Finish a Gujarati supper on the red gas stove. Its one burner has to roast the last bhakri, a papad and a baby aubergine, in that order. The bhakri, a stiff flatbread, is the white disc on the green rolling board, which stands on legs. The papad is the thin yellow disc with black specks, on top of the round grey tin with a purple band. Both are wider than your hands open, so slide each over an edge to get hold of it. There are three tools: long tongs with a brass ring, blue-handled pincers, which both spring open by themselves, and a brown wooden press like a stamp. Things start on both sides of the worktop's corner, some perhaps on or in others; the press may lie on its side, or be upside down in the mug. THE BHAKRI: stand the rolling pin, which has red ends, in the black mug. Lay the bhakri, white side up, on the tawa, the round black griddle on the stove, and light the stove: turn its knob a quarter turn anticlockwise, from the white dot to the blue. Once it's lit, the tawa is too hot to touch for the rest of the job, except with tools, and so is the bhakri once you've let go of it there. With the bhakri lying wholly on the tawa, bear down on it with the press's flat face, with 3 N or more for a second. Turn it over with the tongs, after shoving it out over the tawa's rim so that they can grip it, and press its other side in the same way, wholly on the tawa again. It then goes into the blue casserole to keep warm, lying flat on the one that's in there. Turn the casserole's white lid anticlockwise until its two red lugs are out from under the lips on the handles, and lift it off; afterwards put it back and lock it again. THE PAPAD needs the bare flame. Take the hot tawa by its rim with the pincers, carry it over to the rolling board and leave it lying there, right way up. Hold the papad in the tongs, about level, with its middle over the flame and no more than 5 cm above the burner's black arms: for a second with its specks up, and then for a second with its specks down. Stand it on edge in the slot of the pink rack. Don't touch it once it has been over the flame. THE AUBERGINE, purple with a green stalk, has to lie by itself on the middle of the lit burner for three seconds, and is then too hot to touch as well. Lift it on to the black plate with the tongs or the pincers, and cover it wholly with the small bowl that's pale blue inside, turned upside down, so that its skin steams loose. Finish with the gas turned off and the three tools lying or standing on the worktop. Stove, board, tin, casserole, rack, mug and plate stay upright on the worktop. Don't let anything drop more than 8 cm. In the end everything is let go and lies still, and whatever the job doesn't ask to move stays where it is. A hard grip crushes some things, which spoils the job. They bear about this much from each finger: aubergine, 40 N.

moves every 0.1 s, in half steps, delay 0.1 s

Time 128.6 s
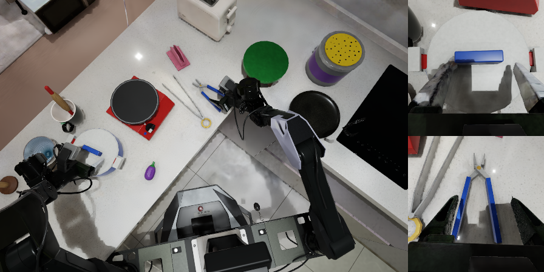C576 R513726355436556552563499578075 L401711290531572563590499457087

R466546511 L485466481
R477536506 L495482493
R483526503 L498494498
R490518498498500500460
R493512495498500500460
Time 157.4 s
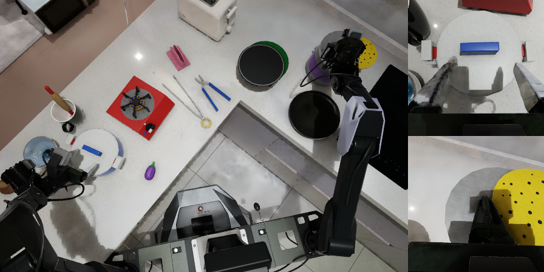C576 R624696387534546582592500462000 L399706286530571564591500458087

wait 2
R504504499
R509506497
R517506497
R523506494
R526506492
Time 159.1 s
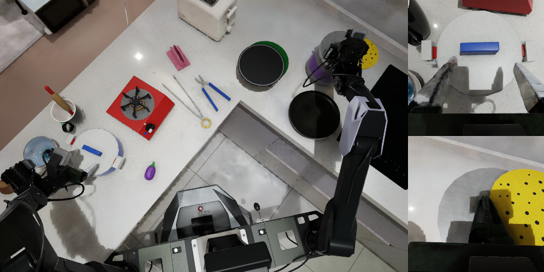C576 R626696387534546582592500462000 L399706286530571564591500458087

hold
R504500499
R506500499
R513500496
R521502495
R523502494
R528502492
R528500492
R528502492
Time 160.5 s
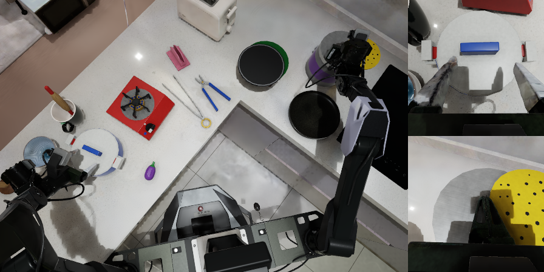C576 R628696386534546582592500462000 L399706286530571564591500458087

hold
hold
hold
R496480501
R494458501
R459448491502492500514
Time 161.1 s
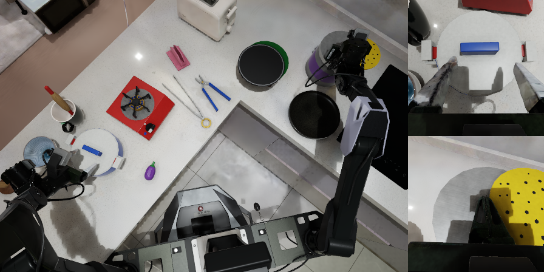C576 R627696386534549580592499461000 L399706286530571564591500458087

R426438480506482499511
R388444465506472499524
R367448458506468499517
R362452453508466499527
R362452453510466500519
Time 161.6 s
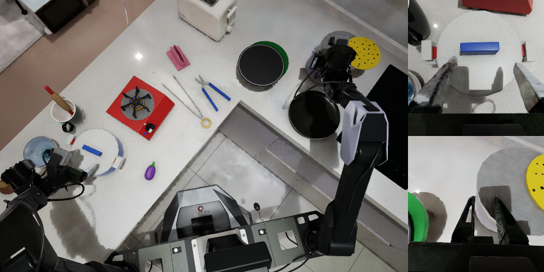C576 R606696377520554582598498478031 L399706286530571564591500458087

R364454451508468501516
R362456451508466501508
R360458453508466501500
R362462453508466501500
R362464453508466501500
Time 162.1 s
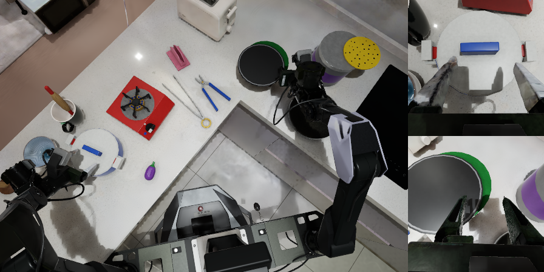C576 R570696363494556583600497508051 L399706286530571564591500458087

R362468451508466503500
R360470451506466503500
R362470451506466503500
R366482452506466503500
R370494454505468505500
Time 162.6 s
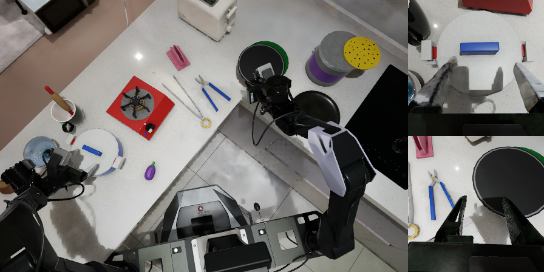C576 R538696350472557577593498536051 L399706286530571564591500458087

R379518458503472505500
R385538461504472503500
R393562462502474502500
R400578465502476502500
R406590468502478500500
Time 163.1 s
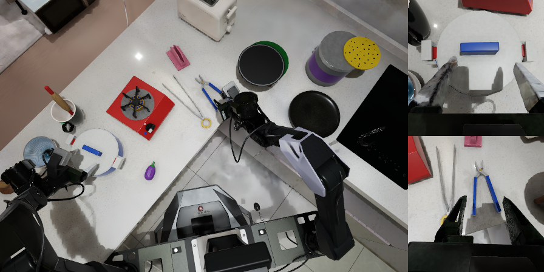C576 R515707340456558569584499554051 L399706286530571564591500458087

R410598469502478502500
R429576478502484502500
R452554486502490502500
R474518500504494503500
R486488510507498505500
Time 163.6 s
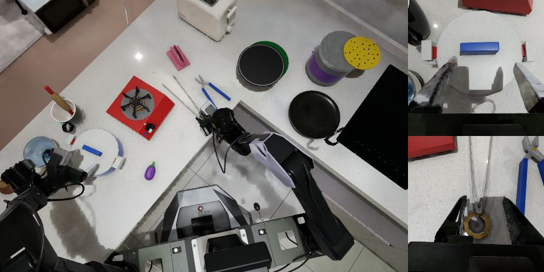C576 R499728332449561560576500565051 L399706286530571564591500458087

R491472515507500505500
R493468515507500505500
R493468515509500506500
R494470513507500505500
R496476510505500505500
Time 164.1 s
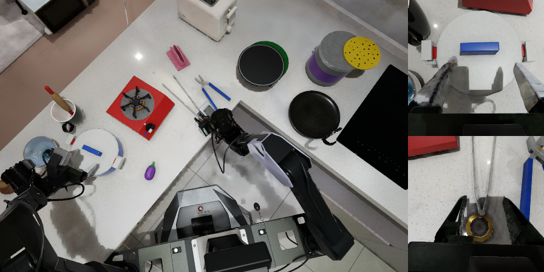C576 R498728333448560561576500565051 L399706286530571564591500458087

R497482508
R499490506
R502498502
hold
hold
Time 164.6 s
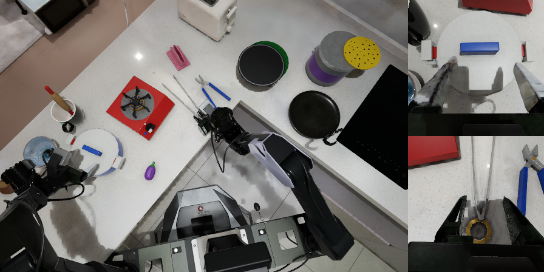C576 R498726333447558562576500566051 L399706286530571564591500458087

hold
hold
R492508509
R483516517
R473532528
R468550531
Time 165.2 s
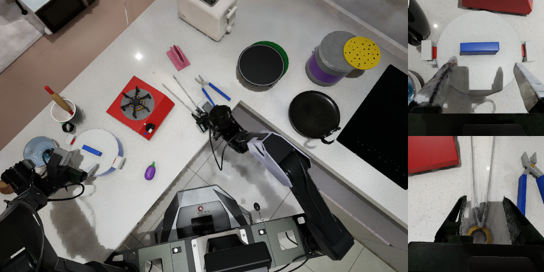C576 R494725337446556563576500566051 L399706286530571564591500458087

R471554528
R478550521
R488540512
R492530509
R497520504498500498460
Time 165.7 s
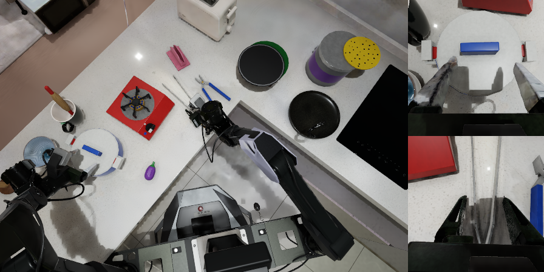C576 R489732342446557562575500566051 L399706286530571564591500458087

R502512502498500500460
R502508500498500500463
R504506501498502498481
R504506501498502498485
R504506501500500500485
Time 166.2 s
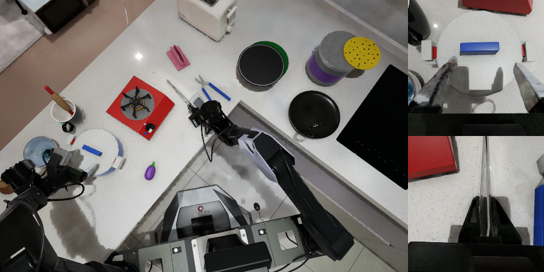C576 R488733342446557562575500566016 L399706286530571564591500458087

R502506500500500500485
R504506501
R504506501
R502504500
R502504500
R502504500
R502504500
R502504500
R502504498
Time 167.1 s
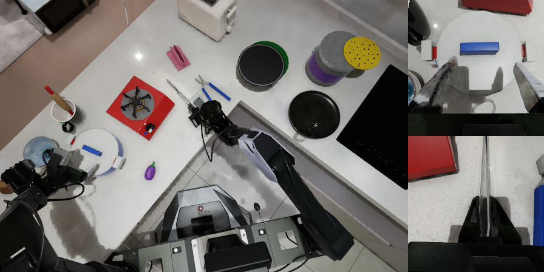C576 R488733342445557562575500566016 L399706286530571564591500458087

R502504498
R502504498
R502504498
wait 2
R500486500
R498468502
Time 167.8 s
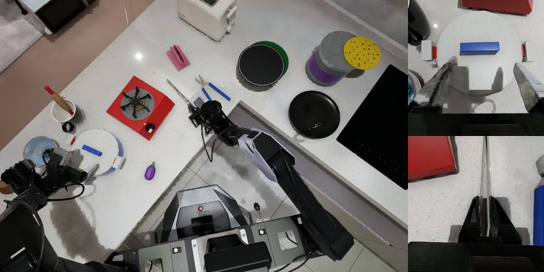C576 R489733343445556562575500566016 L399706286530571564591500458087

R508434501504500501490
R514400502510500502490
R551384500522500500490
R579372501534500502490
R608376498538502500490
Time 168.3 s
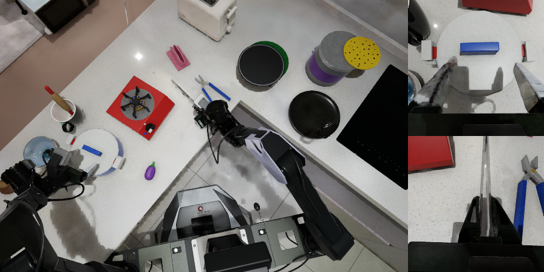C576 R497726340448558563574493567016 L399706286530571564591500458087

R620380498543502499490
R622386496541502499490
R624394496539502498490
R626404500537502496490
R629412503536502494490
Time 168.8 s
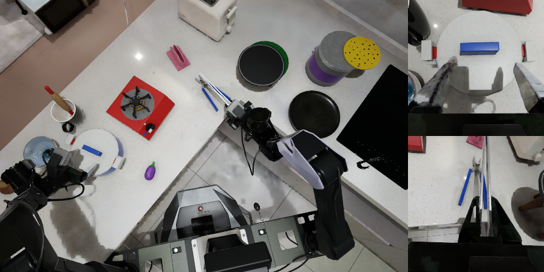C576 R527709337451542576572469563016 L399706286530571564591500458087

R634424508532504493490
R638430511528504490490
R641440515526504488490
R643444520527506486490
R645450520525506484490
